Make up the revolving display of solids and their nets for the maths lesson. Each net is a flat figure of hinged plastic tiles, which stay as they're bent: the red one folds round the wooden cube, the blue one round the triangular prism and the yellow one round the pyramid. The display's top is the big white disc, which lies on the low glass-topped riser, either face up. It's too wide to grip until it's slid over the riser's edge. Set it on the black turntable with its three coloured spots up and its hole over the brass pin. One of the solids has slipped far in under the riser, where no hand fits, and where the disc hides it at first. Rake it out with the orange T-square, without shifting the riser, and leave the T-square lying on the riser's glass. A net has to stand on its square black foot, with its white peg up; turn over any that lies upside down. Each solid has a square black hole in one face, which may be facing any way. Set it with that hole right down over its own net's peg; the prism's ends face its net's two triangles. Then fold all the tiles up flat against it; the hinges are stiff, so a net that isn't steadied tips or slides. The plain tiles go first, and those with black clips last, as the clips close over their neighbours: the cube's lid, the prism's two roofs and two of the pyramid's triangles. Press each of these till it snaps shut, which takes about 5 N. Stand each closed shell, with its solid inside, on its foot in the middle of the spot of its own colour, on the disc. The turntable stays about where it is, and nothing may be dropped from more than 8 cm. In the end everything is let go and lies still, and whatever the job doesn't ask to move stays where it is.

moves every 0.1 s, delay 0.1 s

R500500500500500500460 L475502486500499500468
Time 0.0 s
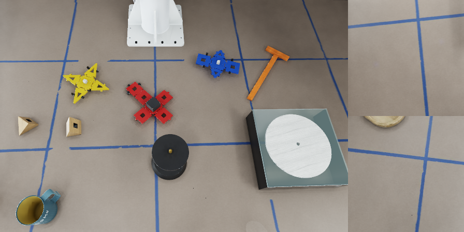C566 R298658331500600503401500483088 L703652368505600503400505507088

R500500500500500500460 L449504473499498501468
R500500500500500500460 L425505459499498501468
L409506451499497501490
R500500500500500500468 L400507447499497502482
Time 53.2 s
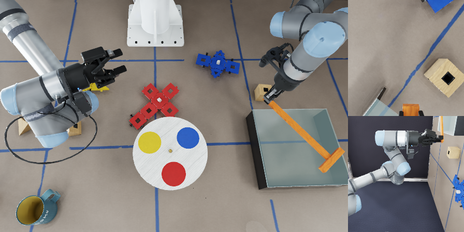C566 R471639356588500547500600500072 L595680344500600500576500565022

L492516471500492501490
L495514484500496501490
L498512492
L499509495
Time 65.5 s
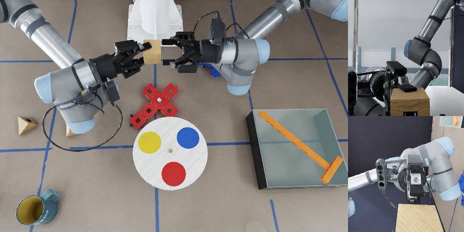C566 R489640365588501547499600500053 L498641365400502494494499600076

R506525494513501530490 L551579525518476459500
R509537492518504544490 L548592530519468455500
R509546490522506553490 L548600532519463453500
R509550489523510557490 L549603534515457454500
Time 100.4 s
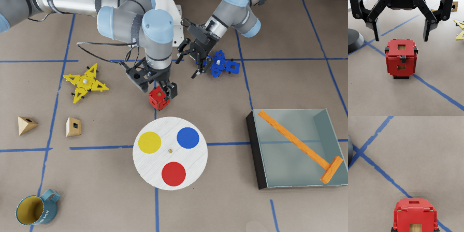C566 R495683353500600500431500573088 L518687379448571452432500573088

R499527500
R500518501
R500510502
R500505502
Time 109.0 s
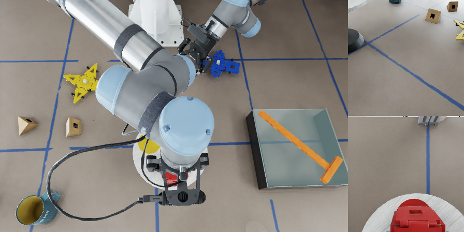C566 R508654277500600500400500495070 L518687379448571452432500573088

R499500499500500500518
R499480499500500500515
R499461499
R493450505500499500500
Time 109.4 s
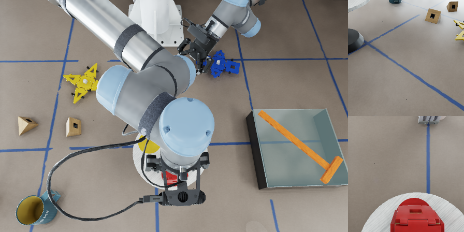C566 R508653277500600501400500495088 L518687379448571452432500573088

R485447511500497500500
R462463534500491500500
R443477554500485500500
R431489566500480500500
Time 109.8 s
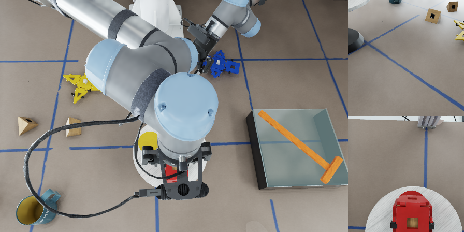C566 R506641280500600501400500491088 L518687379448571452432500573088

R425496573500477500500
R422500578500476501500
R421502581500475501500
R419502582500475501500
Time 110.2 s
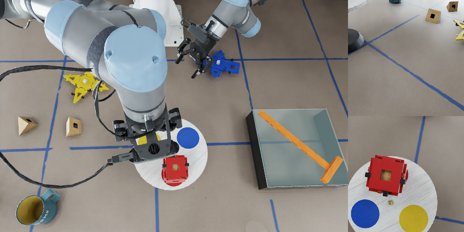C566 R489638297500600500404500473088 L518687379448571452432500573088

R418502584500475500500
R417502584500475500500
R417501585500475500500
R417501585500475500500
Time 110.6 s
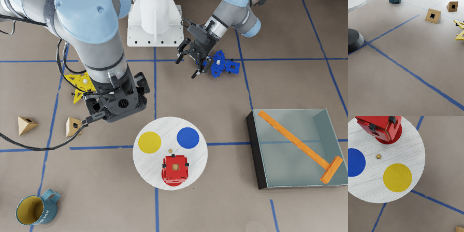C566 R470639316500600500411500454088 L518687379448571452432500573088

R418501585500474501500
R418501584500474501500
R418500584500474501500
R420505582500474500500
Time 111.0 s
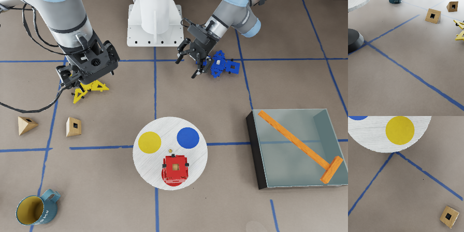C566 R451639336500600500423500436088 L518687379448571452432500573088

R422509580500475500500
R428523574500475500500
R434536568500475500500
R442554560500474500500
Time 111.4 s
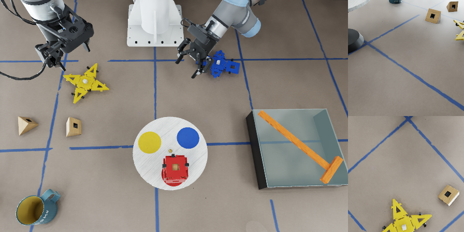C566 R433642355500600500439500421088 L518687379448571452432500573088

R448570553500474500500
R454582548500474500500
R457590544500474500500
R468571533500481500500
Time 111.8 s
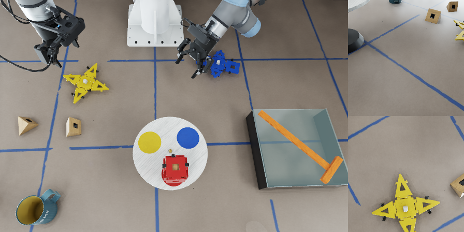C566 R420657368500600500457500410088 L518687379448571452432500573088

R477550522500487500500
R485528513500493500500
R491514507499496501500
R495507504
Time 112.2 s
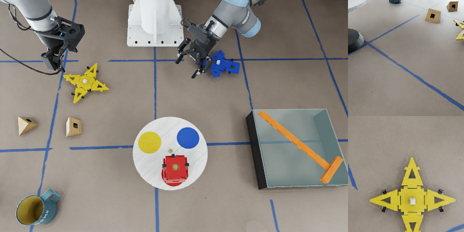C566 R415671374500600500470501405088 L518687379448571452432500573088

R496503502
R498502501
hold
hold
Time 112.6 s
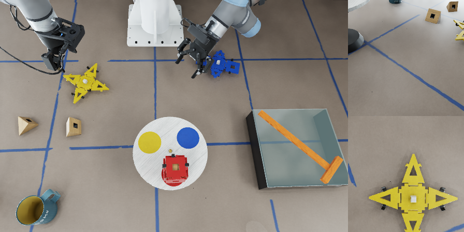C566 R413672375499600500471499404088 L518687379448571452432500573088

hold
hold
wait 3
R508514497501501499460
R514530495500501499460
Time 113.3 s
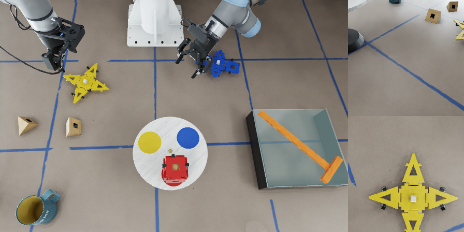C566 R413672375499600500471499404088 L518687379448571452432500573088

R519545493500501500460
R523555493
R518559494500500500470
R514559496500500500485
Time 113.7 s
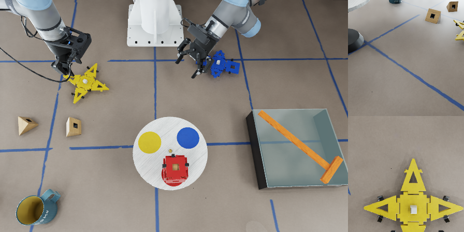C566 R418681373500600500470500405052 L518687379448571452432500573088

R508551498500500500495
R504543499500500500494
R502530500
R500520500
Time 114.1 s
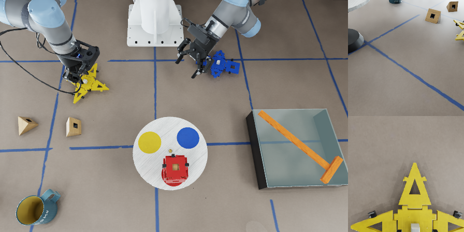C566 R420693372500600500470500405042 L518687379448571452432500573088

R500511500
R500507501
R500504501
R500503501
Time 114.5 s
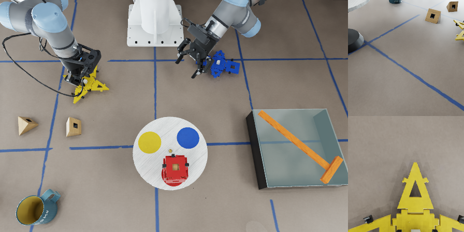C566 R420697372500600500470500405042 L518687379448571452432500573088

R499502501
hold
hold
hold
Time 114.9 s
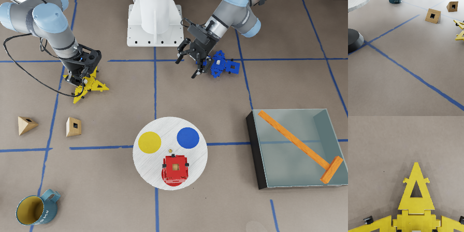C566 R420697372500600500470500405042 L518687379448571452432500573088

hold
R499500500500500500460
R500499500500500500460
R500499499500500500460
hold
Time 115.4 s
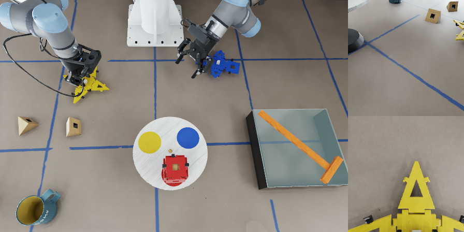C566 R420697373500600500470500405034 L518687379448571452432500573088

R500499499500500500474
R500499499500500500488
R502487499500500500488
R504474499500500500488
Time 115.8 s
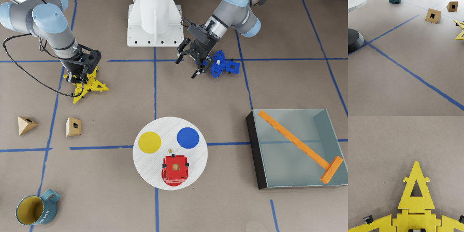C566 R420697372500600500470500405012 L518687379448571452432500573088

R524473494500504500490
R543475490500509500490
R564483485500513500490
R579489481500517500490
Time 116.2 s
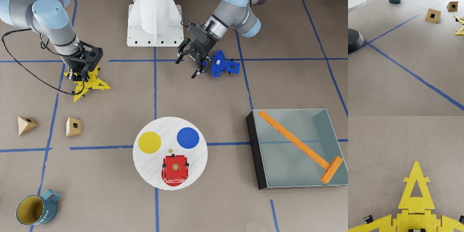C566 R425692371500600500467500405012 L518687379448571452432500573088

R587495478500519500490
R593497477500520500490
R595498477500520500490
R597499477500520500490
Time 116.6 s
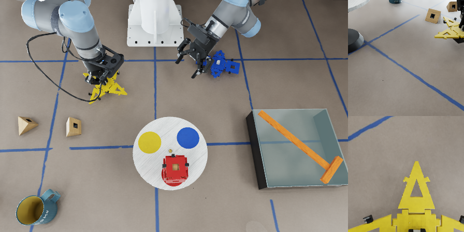C566 R444690366500600500454500411012 L518687379448571452432500573088

R597499477500520500490
R597499477500520500490
R597499478500520500490
R596500478500520500490
